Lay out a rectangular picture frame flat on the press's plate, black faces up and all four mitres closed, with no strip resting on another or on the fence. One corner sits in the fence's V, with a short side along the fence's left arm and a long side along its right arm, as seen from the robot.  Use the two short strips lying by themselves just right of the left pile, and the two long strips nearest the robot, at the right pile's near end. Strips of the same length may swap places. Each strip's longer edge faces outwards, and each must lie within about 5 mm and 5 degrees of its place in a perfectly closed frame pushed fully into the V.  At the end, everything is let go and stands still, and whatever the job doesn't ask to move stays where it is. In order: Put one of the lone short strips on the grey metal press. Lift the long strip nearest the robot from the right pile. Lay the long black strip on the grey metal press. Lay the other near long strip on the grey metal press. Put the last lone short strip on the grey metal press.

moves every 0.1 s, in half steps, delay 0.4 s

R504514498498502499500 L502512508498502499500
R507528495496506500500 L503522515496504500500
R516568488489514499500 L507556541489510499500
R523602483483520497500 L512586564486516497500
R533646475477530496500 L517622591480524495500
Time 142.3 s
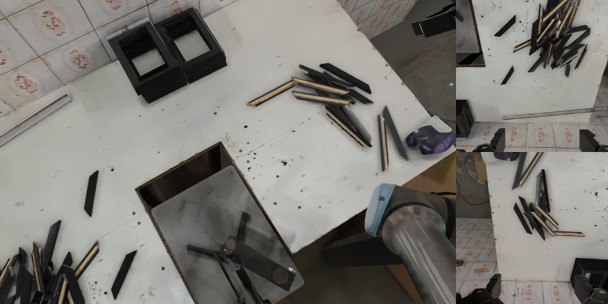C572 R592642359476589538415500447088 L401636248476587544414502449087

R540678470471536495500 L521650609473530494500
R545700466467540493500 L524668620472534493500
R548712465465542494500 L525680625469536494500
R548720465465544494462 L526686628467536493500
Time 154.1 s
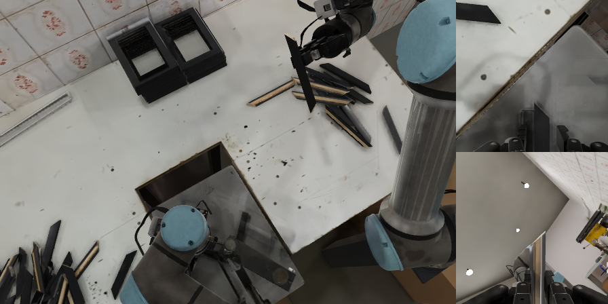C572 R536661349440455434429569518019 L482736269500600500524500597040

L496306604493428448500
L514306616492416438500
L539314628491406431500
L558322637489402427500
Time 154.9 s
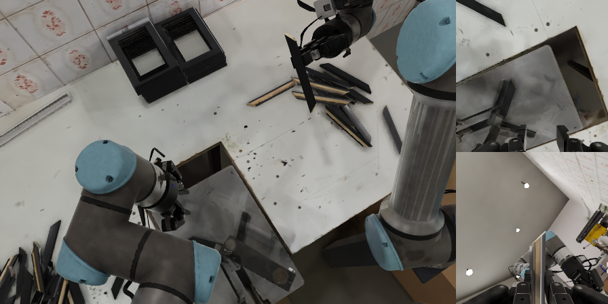C572 R536661349440455434429569518019 L480696290532595503480504598040

L633376650488398424510
L640384649489400422510
L650394648489400422505
L654400646489400422500
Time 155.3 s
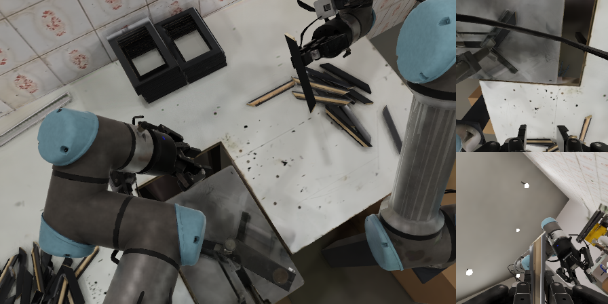C572 R536661349440455434429569518019 L492678309556581519444520580040

L645412633491408428500
L634424620492416433500
L605442590493436448500
L578458565495454460500
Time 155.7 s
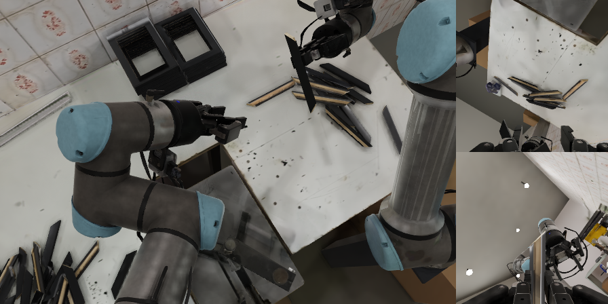C572 R536661349440455434429569518019 L509665327565563542425544550050

L548474541498472476500
L528484523499484486500
L515492513500492493500
L508496507
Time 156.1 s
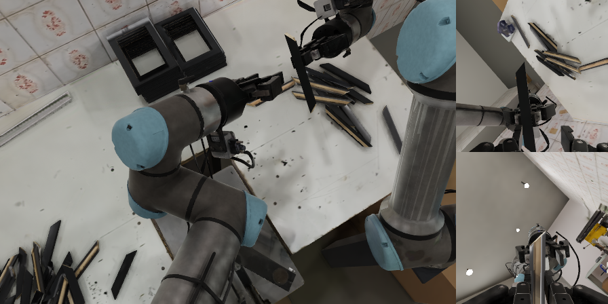C572 R536661349440455434429569518019 L524656341562549562427564523050

L504498505
hold
hold
hold
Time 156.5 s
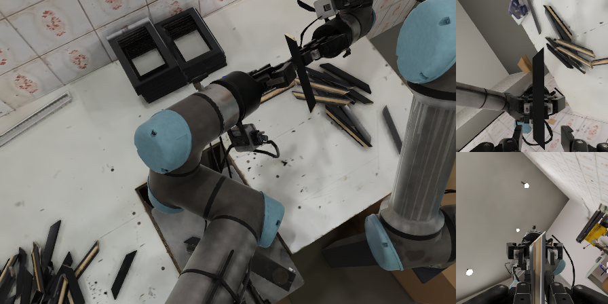C572 R536661349440455434429569518019 L527654343561546565429568518050

hold
hold
hold
L503506495500500500486
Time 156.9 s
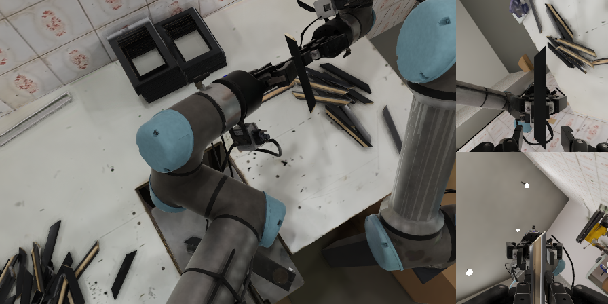C572 R536661349440455434429569518019 L528654344560545566429569518050

L507510492500500500486
L521526484500500500486
L531542478
L546556480500500500492
L556566486
L557562498
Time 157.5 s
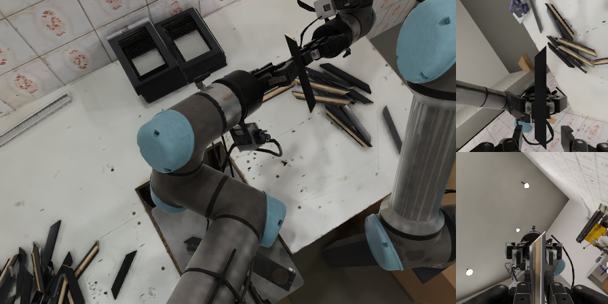C572 R536661349440455434429569518019 L528655343560545566429569518043

L555556508
L543544513
L532532516
L522518515
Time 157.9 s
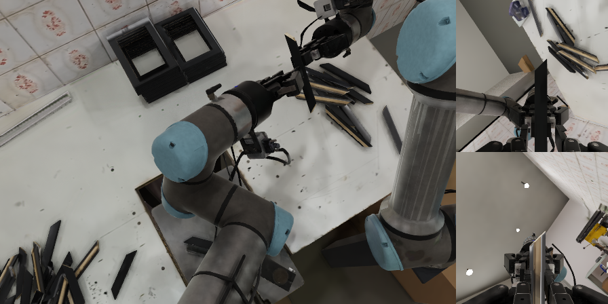C572 R536661349440455434429569518019 L534661341561545566430569518036

L513510510
L508506507
L505504503
L503502502500500500464
